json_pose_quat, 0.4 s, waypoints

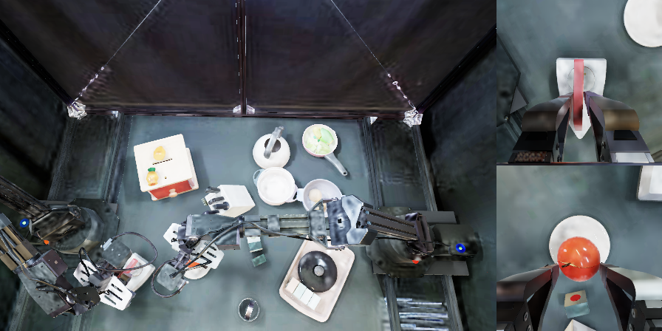R -60 118 78, -15 14 -98, 49 87 5, 47. L -116 296 81, 29 -16 -94, -49 -87 0, 9. Camera -140 -26 922, 38 1 -93, 3 -100 0
{"right": {"position": [-0.060, 0.118, 0.078], "rotation": [0.091, -0.249, -0.963, -0.049], "gripper": 0.047}, "left": {"position": [-0.116, 0.296, 0.081], "rotation": [0.041, 0.953, -0.251, 0.162], "gripper": 0.009}}

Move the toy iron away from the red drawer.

{"right": {"position": [-0.061, 0.127, 0.060], "rotation": [0.095, -0.251, -0.961, -0.064], "gripper": 0.040}, "left": {"position": [-0.122, 0.300, 0.069], "rotation": [0.045, 0.950, -0.262, 0.161], "gripper": 0.000}}
